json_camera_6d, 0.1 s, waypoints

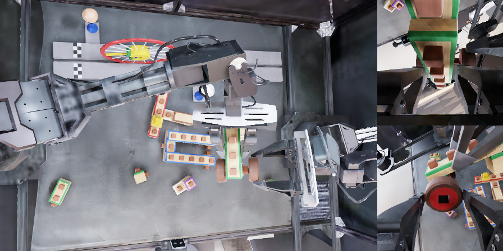R 145 94 588, -97 5 23, 6 -89 46, 51. L 92 57 574, 11 71 70, 98 2 -18, 31. Camera 870, 27 -7 -96
{"right": {"position": [0.145, 0.094, 0.588], "rotation": [-0.227, -0.459, -0.859, 0.064, -0.887, 0.457], "gripper": 0.051}, "left": {"position": [0.092, 0.057, 0.574], "rotation": [0.146, -0.706, 0.693, 0.983, 0.023, -0.183], "gripper": 0.031}}

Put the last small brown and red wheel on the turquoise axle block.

{"right": {"position": [0.142, 0.094, 0.589], "rotation": [-0.225, -0.456, -0.861, 0.062, -0.888, 0.455], "gripper": 0.010}, "left": {"position": [0.092, 0.057, 0.574], "rotation": [0.155, -0.709, 0.688, 0.981, 0.030, -0.189], "gripper": 0.000}}
